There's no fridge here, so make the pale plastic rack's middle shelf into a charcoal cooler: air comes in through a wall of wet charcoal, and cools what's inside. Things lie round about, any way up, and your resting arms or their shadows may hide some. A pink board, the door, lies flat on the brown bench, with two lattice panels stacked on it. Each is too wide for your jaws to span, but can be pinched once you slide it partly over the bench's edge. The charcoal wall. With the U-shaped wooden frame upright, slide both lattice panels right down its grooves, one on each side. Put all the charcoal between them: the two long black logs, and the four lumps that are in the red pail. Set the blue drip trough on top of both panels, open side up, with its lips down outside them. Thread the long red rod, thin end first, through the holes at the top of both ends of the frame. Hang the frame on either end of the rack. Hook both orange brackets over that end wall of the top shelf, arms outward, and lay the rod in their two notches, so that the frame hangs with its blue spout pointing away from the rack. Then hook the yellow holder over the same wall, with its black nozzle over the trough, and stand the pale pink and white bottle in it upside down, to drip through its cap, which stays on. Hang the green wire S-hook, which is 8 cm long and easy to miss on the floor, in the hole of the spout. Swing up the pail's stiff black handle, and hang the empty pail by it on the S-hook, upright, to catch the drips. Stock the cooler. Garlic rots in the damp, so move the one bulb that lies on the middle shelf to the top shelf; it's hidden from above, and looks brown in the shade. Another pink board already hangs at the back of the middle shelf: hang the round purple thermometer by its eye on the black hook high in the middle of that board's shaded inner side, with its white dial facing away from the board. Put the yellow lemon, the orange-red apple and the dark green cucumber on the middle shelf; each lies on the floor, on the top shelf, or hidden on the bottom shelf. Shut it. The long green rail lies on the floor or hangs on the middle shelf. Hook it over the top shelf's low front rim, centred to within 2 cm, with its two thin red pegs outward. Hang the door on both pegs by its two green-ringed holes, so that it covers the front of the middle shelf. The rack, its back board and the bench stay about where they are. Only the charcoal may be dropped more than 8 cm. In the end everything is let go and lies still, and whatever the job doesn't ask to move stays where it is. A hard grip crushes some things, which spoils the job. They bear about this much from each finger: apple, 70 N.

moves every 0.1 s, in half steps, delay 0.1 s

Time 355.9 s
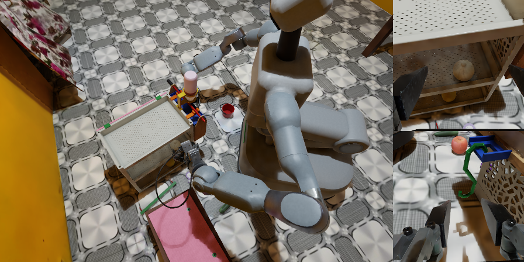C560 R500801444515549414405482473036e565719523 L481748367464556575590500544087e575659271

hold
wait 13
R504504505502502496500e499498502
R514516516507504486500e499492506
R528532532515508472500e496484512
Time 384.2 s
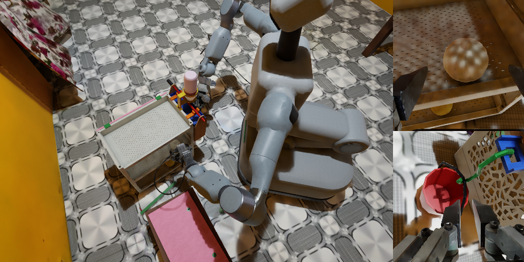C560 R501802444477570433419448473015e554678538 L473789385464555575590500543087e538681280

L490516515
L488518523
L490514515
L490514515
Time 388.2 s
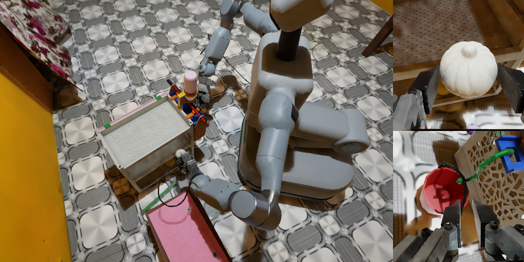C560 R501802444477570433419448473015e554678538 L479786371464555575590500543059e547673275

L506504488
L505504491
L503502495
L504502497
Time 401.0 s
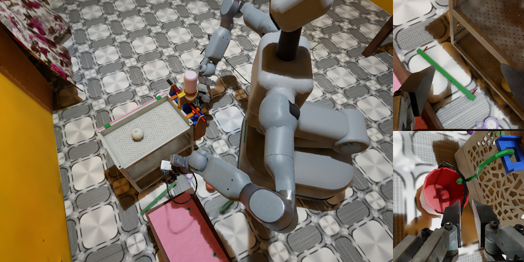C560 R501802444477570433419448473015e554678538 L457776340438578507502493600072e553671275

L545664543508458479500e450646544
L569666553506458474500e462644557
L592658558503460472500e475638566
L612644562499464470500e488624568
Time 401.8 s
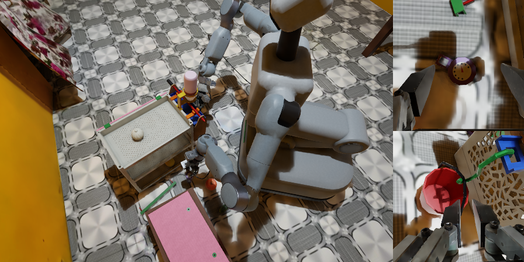C560 R501802444477570433419448473015e554678538 L492829363472595486452499588072e544717296

L522516509498496495500e503514513
L507504499
hold
hold
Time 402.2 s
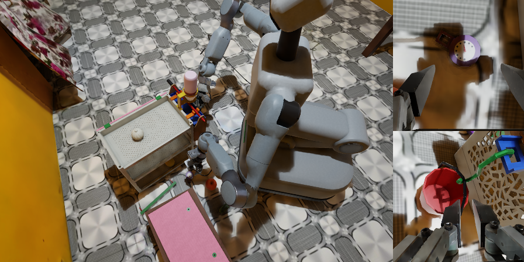C560 R501802444477570433419448473015e554678538 L494830363473595485451500587072e544720299

hold
L499512497
L495524497
L495530493
L495530493500502500500
L496524494
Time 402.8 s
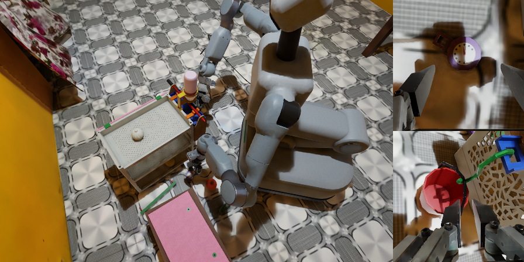C560 R501802444477570433419448473015e554678538 L492835363473595485451500587072e544722300

L496524494
L496526495
L495530493
L496526494
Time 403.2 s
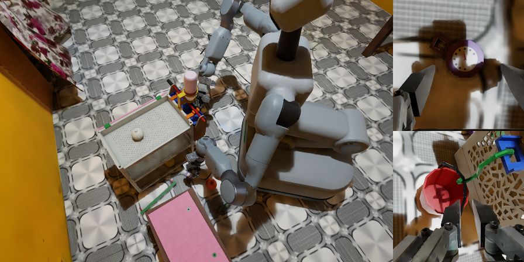C560 R501802444477570433419448473015e554678538 L491839362473595485451499587072e544723301

L496526494
L496528495
L498520495
L500508496
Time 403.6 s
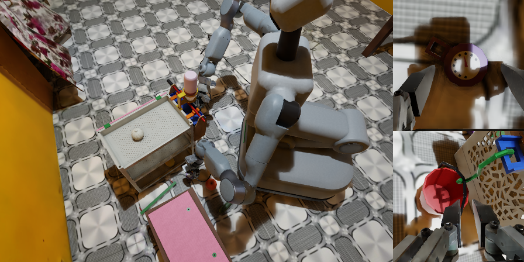C560 R501802444477570433419448473015e554678538 L490844361473595485451500587072e544724303

hold
L502502501500502500460
L502502501500502500460
L503502499500502500460
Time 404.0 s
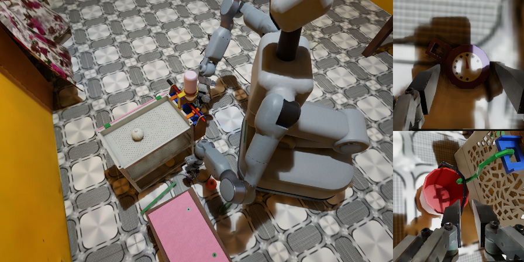C560 R501802444477570433419448473015e554678538 L490844361473595485452500588048e544725303

L501502498500500500460
L501502498500500500460
L501500498500500500460
L501484498
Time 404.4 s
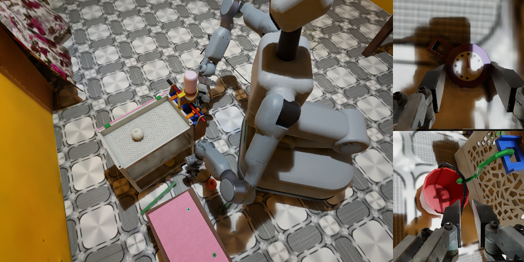C560 R501802444477570433419448473015e554678538 L490844361472595485452500588048e544724302

L503466499
L500440500
L495422504
L490446506
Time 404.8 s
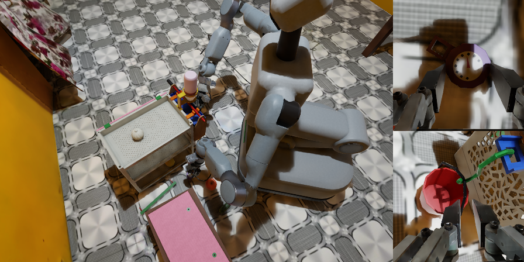C560 R501802444477570433419448473015e554678538 L491835360473595484452501588048e544721300

L491480509
L496496503
hold
L497498501
L497498501
L497498501
L497498501
L497496501
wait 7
L496500495497502501490e497498501
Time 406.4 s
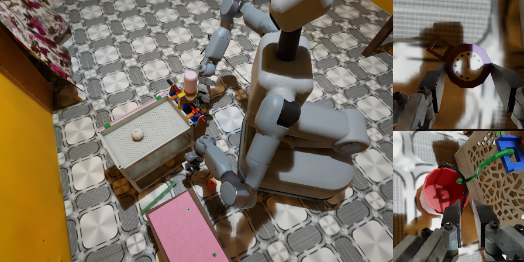C560 R501802444477570433419448473015e554678538 L490832361472595485452500588048e543719298

L487498486493508505490e491496500
L477494475486514511490e484490501
L468490461478520513490e476484499
L452482453470528519490e469480500
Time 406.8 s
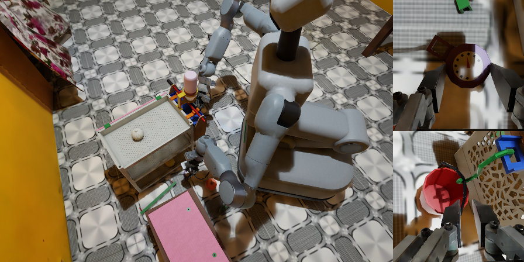C560 R501802444477570433419448473015e554678538 L485830357464591479460505592048e540717298

L440472447466532523490e465474498
L434462444463536528490e461468498
L426448447461540532490e459462497
L424438450459542533490e459460497
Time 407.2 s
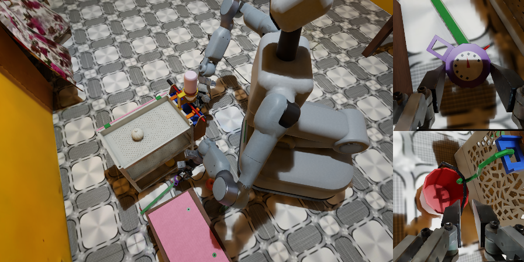C560 R501802444477570433419448473015e554678538 L470821346439574470482523596048e533711298

L422426460457544536490e459456497
L428420470459546537490e462454496
L438416477459548535490e465450493
L450414483462546535490e468448493
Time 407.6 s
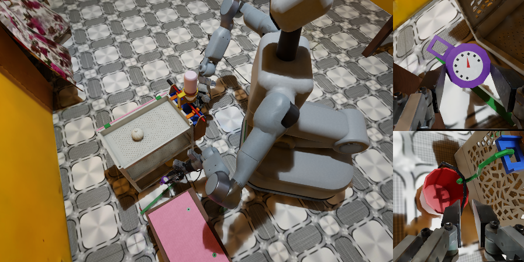C560 R501802444477570433419448473015e554678538 L454803341413544478503549587048e525702297

L462416494465546534490e471450494
L477422502467544530490e476452494
L490432502468542527490e480454494
L502442505473540522490e482456495
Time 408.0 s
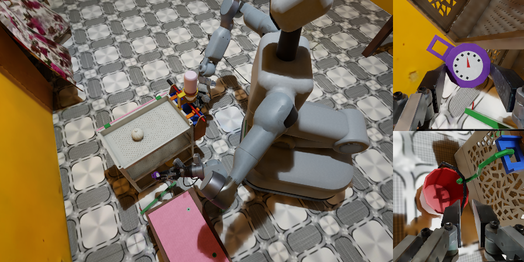C560 R501802444477570433419448473015e554678538 L447785342402519502515569570048e520693295

L510452503477534519490e487462495
L514462503481530515490e491468495
L515474501486524511490e493474496
L513482497489516508490e496482498
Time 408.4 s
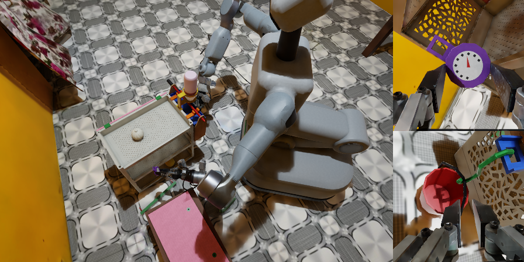C560 R501802444477570433419448473015e554678538 L450776344403508524521580556048e518686294

L509490500493510505490e498490499
L504498497e500496500
hold
hold
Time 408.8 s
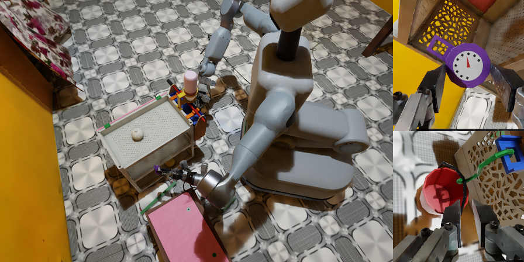C560 R501802444477570433419448473015e554678538 L451775344404507526521582554048e517684295

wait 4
L487500520502508501490e490504511
L458500577505528507490e461512541
L424494648508550515490e432524580
L412484695508564520490e418526608
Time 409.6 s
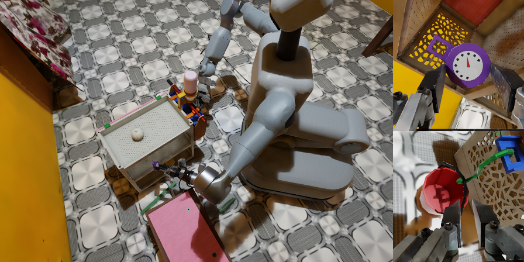C560 R501802444477570433419448473015e554678538 L444775360411502545528581552048e511686303

L420472706505568521490e423520620
L442468684502560519490e438512608
L464474619500540513490e464506571
L484490544499516506490e486502531
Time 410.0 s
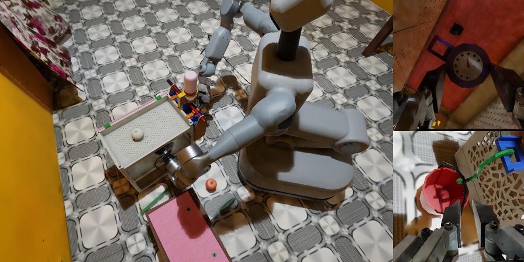C560 R501802444477570433419448473015e554678538 L432769397438490578538583541048e499689321

L495502504
L500504500
hold
hold
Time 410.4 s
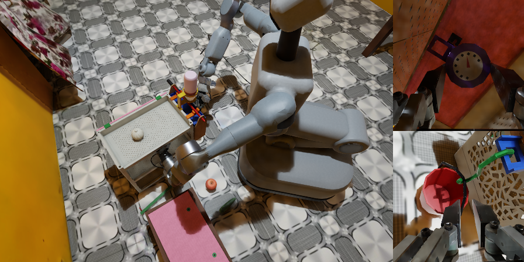C560 R501802444477570433419448473015e554678538 L431769397438490578538583540048e498690324

L503502504
L503502504
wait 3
L497502505
L492502512
L491502513e514512482
L489500512e518516473
L486498502
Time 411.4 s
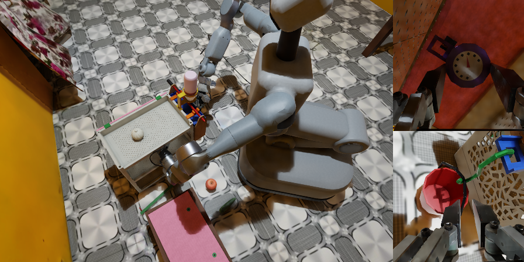C560 R501802444477570433419448473015e554678538 L430770400439491578539583540048e498691323

L488496505
L492498507
L493498510e513512484
L492500507e516514481
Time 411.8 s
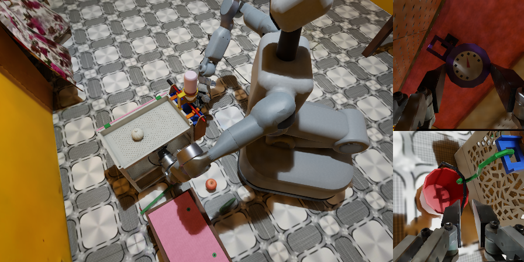C560 R501802444477570433419448473015e554678538 L429770402439491579539583539048e500692322

L487498500
L489498503
L492498507
L494498508
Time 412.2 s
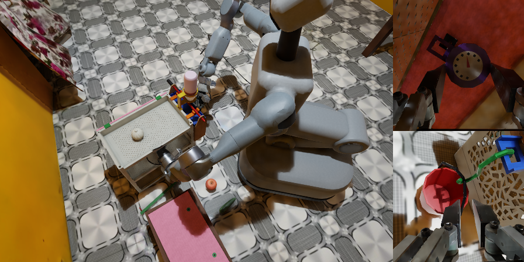C560 R501802444477570433419448473015e554678538 L427770403438491578538583540048e501694320

L494498508e509510491
L492498507e510512489
L488498501
L490498502
